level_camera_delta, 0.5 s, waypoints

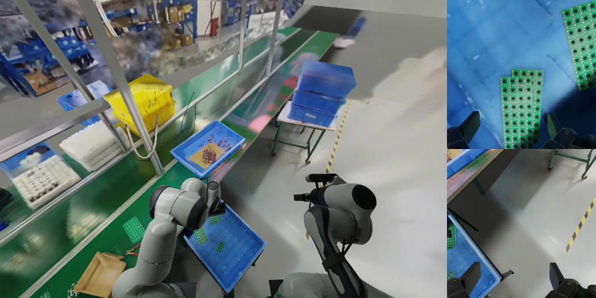R 396 775 407, -1 89 46, 100 0 3, 88. L -47 1239 538, 1 100 -1, -98 0 -19, 87. Camera 1326, 1 73 68, 100 -1 0

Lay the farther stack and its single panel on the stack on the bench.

R500500500 L500540508501500501501
